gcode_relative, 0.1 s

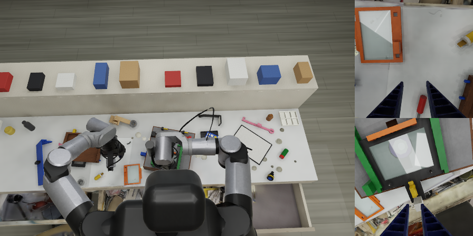R 283 18 126, 0 0 -100, -50 -87 0, 19. L 361 275 69, -26 -3 -96, -8 100 -1, 37. Camera -1 -26 1341, 42 -2 -91, -4 -100 1

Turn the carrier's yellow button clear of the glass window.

T1 G91 G1 X2.2 Y-0.3 Z-0.2 A0.2 B-0.2 C4.0 S18.6
T2 G91 G1 X0.0 Y0.0 Z0.0 A0.0 B0.0 C0.0 S36.5
